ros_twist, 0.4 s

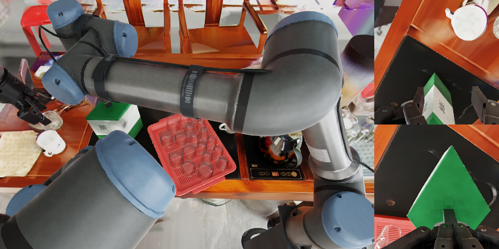R 348 280 206, -1 1 -100, 83 56 0, 0. L 270 448 238, 11 -15 -98, 83 56 0, 59. Camera -113 -4 753, 57 2 -82, 3 -100 -1

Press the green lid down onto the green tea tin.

right_twist: {linear: {x: 0.000, y: -0.001, z: -0.015}, angular: {x: 0.00, y: 0.00, z: 0.00}}
right_gripper: {position: 0.000}
left_twist: {linear: {x: 0.000, y: 0.001, z: 0.001}, angular: {x: 0.00, y: 0.00, z: 0.00}}
left_gripper: {position: 0.060}
